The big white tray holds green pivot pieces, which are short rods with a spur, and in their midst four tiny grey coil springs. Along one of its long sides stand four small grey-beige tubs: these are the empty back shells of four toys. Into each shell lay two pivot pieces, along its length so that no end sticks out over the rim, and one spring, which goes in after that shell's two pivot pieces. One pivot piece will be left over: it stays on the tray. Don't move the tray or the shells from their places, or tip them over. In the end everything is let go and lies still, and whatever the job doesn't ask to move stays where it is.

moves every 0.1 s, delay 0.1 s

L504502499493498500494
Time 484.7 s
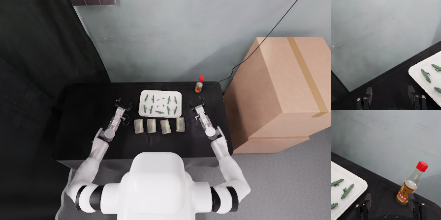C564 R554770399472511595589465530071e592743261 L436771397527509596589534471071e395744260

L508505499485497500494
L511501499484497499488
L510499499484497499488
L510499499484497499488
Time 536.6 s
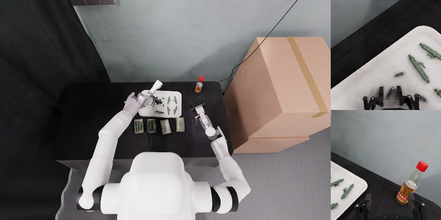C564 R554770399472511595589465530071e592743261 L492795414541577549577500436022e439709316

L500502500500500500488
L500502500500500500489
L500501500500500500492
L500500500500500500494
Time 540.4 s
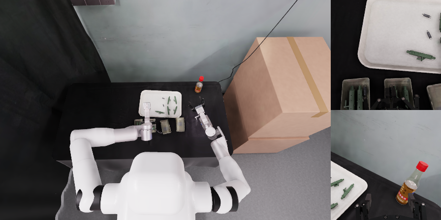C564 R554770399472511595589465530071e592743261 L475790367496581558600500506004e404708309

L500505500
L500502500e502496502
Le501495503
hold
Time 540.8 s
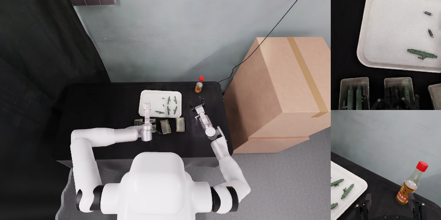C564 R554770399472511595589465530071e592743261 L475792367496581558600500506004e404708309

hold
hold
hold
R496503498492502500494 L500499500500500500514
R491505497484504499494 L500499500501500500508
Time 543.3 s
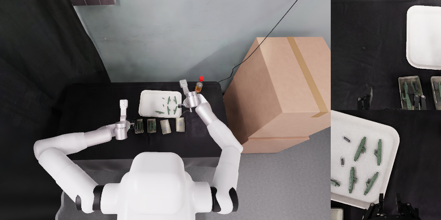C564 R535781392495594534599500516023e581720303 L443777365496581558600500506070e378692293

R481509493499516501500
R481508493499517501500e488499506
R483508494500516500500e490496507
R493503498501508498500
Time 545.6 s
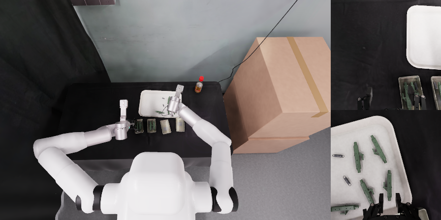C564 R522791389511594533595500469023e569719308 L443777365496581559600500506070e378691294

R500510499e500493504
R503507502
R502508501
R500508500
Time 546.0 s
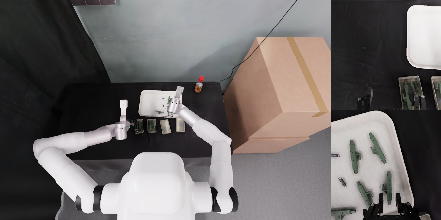C564 R523794389511594533595500469023e569718309 L443777365496581559600500506070e378691294

R499509499
R499509499
R499507499e499496502
R499505498499500500494e500495503
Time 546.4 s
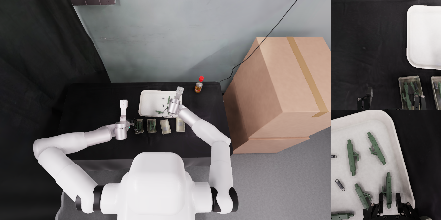C564 R522797388510594532595500469023e568718309 L443777365496581559600500506070e378691294

R501501501500500500494
R500500501500500500489
R500501500500500500490
R500500500500500500491
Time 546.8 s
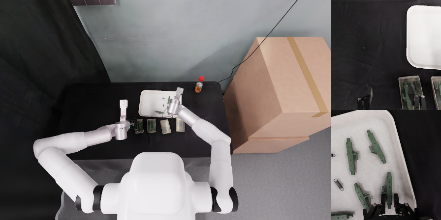C564 R523797389511594532595500469011e568717309 L443777365496581559600500506070e378691294

R499500500500500500494
R499500500500500500495
R499500500500500500495
R500500500500500500495
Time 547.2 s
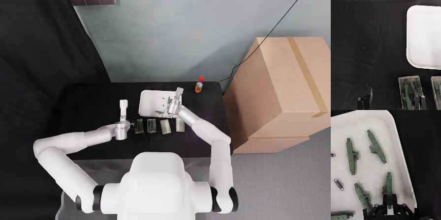C564 R522797389511594532595500469009e568717310 L443777365496581559600500506070e378691294

R500500500500500500504
hold
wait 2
R500489499500498500500
R499478498500497500500
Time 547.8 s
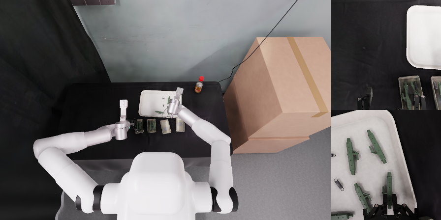C564 R522796388511594532595500470009e569716309 L443777365496581559600500506070e378691294

R492471486500491500500
R484470473499485501500
R481481468499485501500
R483492469500488500500
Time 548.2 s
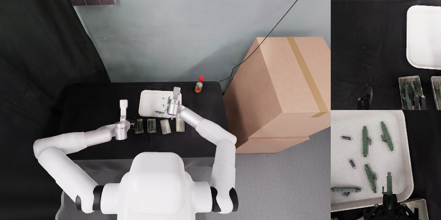C564 R517786380505594533599500485009e575714309 L443777365496581559600500506070e378691294

R483499466499488500500
R489501477499492500500e508493500
R490502478499492500500e507492501
R488500474500490500500
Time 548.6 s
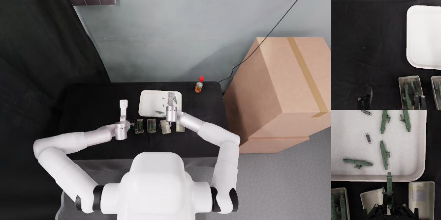C564 R511785369501595532600500499009e579714307 L443777365496581559600500506070e378691294

R484502469499489500500
R489503478499492500500
R492507483499493500500e502494501
R493511484500494500500e502493502
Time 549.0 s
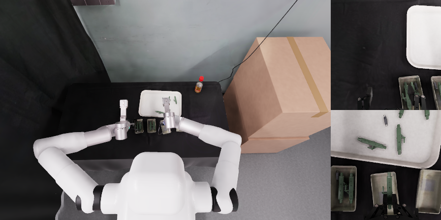C564 R506787360496595531599501511009e580713307 L443777365496581559600500506070e378691294

R495510486500494499500
R496508489500495500500
R497508494500497500500
R500510496
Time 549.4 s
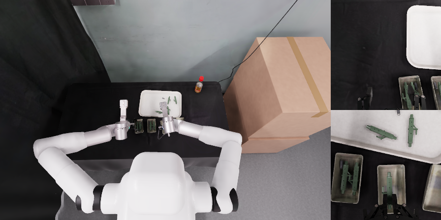C564 R504790356494595531598500518009e581712307 L443777365496581559600500506070e378691294

R500509498
R500509499e498495503
R500506499e499493504
R501504501
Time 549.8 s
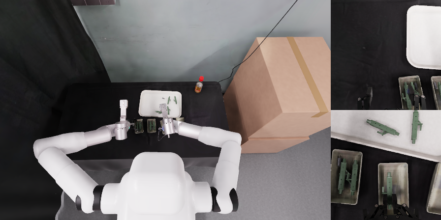C564 R504793356494595531598500518009e580712308 L443777365496581559600500506070e378691294

R500506500
R500506499
R500504498
hold
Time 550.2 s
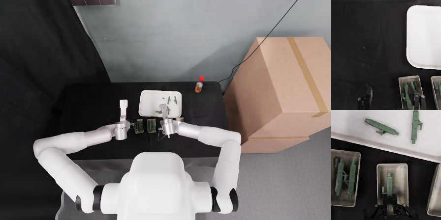C564 R504795356495595531598500518009e580711308 L443777365496581559600500506070e378691294

hold
hold
R500501500500499500514
R500500500500499500506
hold
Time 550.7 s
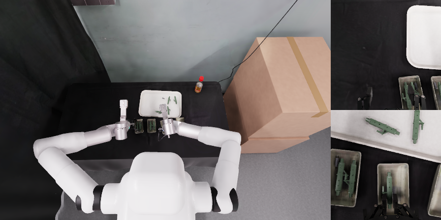C564 R504795356494595531598500519017e580712308 L443777365496581559600500506070e378691294

hold
hold
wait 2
R500489502
R500478503
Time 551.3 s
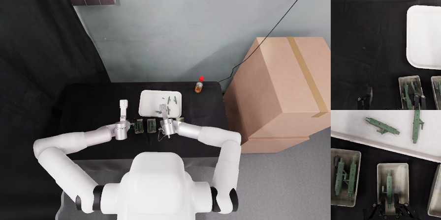C564 R504794355495595530598500519016e580711308 L443777365496581559600500506070e378691294

R502478519500501500507
R505485531499502500507
R506489533499503500505
R505494533499503500500
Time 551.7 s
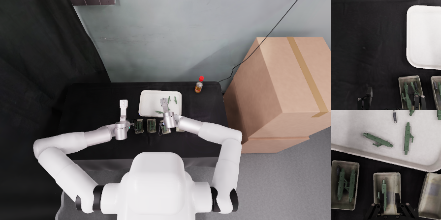C564 R506787364495596529599500517021e578707310 L443777365496581559600500506070e378691294

R505498536499503500500
R506498536499503500500
R504498524
R503500520
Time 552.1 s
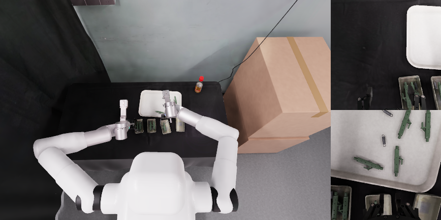C564 R509787376496596527599500514021e573706312 L443777365496581559600500506070e378691294

R503503520500501500500e488507501
R504502520499502500500e487509501
R501504513
R500503508
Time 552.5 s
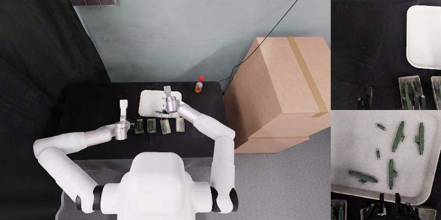C564 R510788384497596526599500513021e570707313 L443777365496581559600500506070e378691294

R500504506
R500505506
R501506505500501500500
R501506505
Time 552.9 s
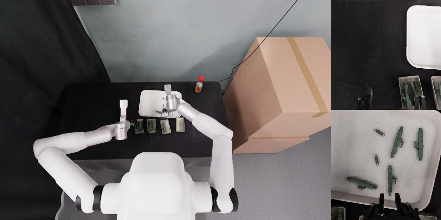C564 R511789386496596526599500512021e567708314 L443777365496581559600500506070e378691294

R500505503e494508498
R500505501e495509498
R499508500
R499506500
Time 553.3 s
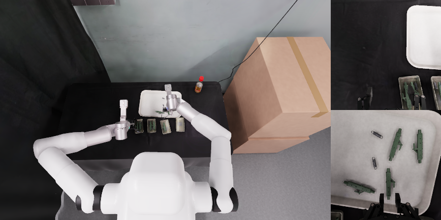C564 R511791388497596527599500512021e566710313 L443777365496581559600500506070e378691294

R499503499
R499502499
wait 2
R499506499
R500509500
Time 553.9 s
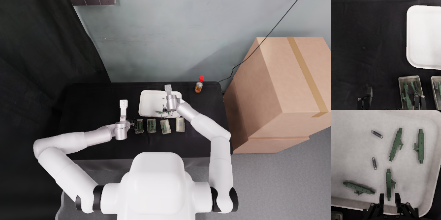C564 R511792387497596526599500512021e565710313 L443777365496581559600500506070e378691294

R500510499
R500509499
R500506499
R500506500
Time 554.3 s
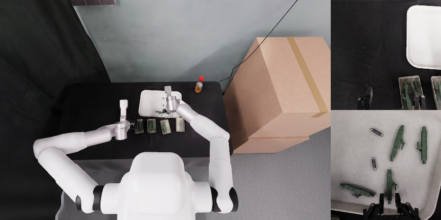C564 R511795387497596526599500512021e565711313 L443777365496581559600500506070e378691294

R500507501
R500506500
R500503499499500500494
R500502500499500500494
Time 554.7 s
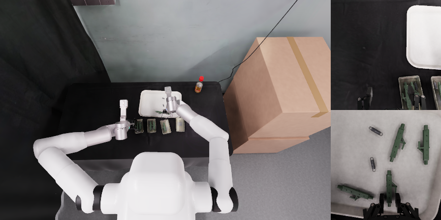C564 R511797387497597526599500512020e564712313 L443777365496581559600500506070e378691294

R499501500500500500489
R499500500500500500491
R500500500500500500492
R500501500500500500495
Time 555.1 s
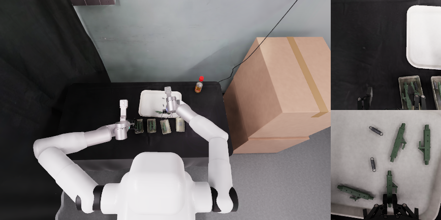C564 R511798387497597526599500512009e563712313 L443777365496581559600500506070e378691294

R500500500500500500495
R500500500500500500495
R500500500500500500504
hold
hold
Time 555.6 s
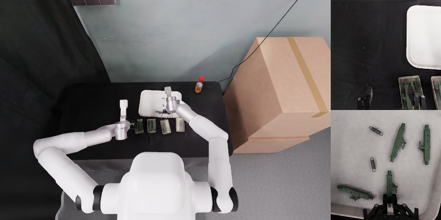C564 R511798387497597526599500512009e564712313 L443777365496581559600500506070e378691294

hold
R500491499
R500481498
R499471490501499500500
R498467479501497500500
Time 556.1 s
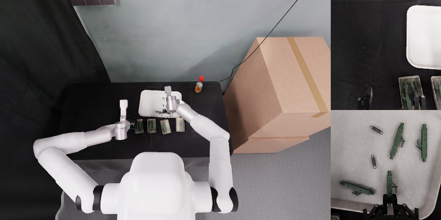C564 R511792385498597525599499512009e567711312 L443777365496581559600500506070e378691294

R496478471500497501500
R496489468501498501500
R497496466500498500500
R496500464499497500500
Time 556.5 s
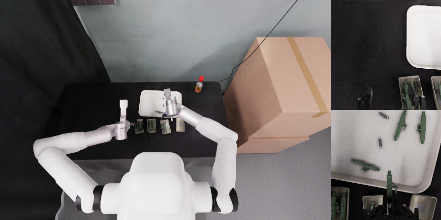C564 R510786372497597526599500515009e576711310 L443777365496581559600500506070e378691294

R497502466
R498503469500498501500
R499502481
R500505486
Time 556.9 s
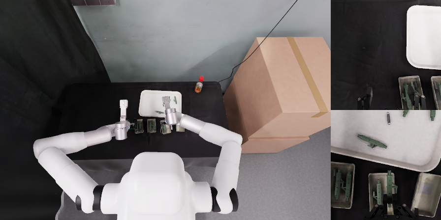C564 R508786361495597525598501518009e581712307 L443777365496581559600500506070e378691294

R500507487500499499500e504494501
R500508487e504492502
R500503492
R500504496
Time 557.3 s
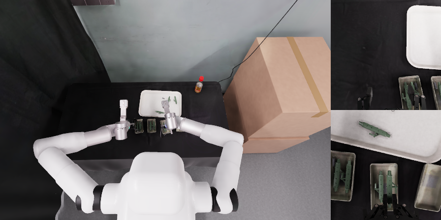C564 R508789356496597525598500518009e582711307 L443777365496581559600500506070e378691294

R500506498
R501508499
R500507499
R500506499e500495502
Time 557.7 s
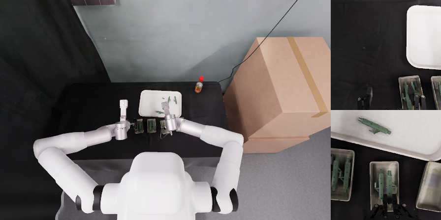C564 R508791356496597525598500518009e582712307 L443777365496581559600500506070e378691294

R499507500e500495503
R501503502
hold
R500499502
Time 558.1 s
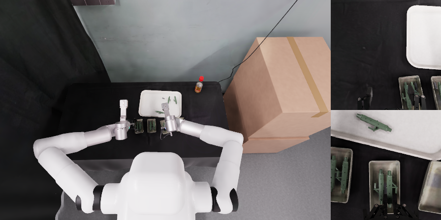C564 R508794355496597525598500518009e582711307 L443777365496581559600500506070e378691294

R500499502
R500499502
hold
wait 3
R500499500500499500514
